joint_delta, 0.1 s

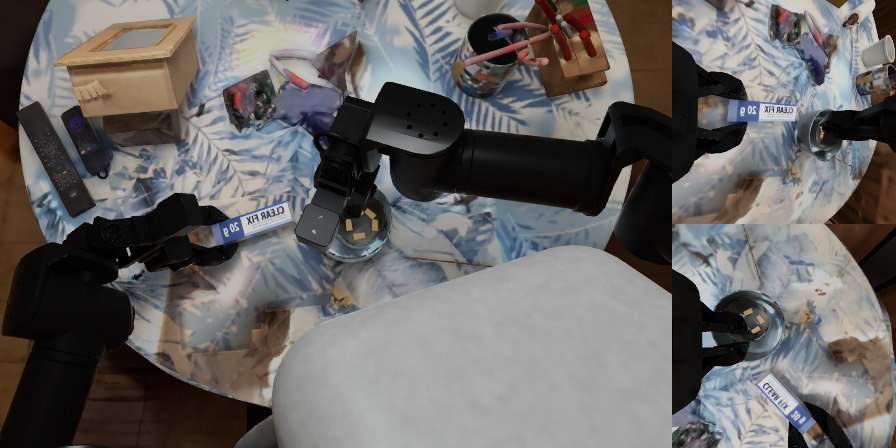R joints -61 -19 89 -94 24 11 82, 343 33 63, -11 5 -99, 43 90 0, 12. L joints 21 37 1 -118 -17 26 -66, 318 227 37, 20 -54 -82, -96 -29 -4, 38. Camera 147 53 870, 21 -1 -98, -6 -100 0

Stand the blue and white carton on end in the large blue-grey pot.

R485483481450488526531500 L550545530414471410513484
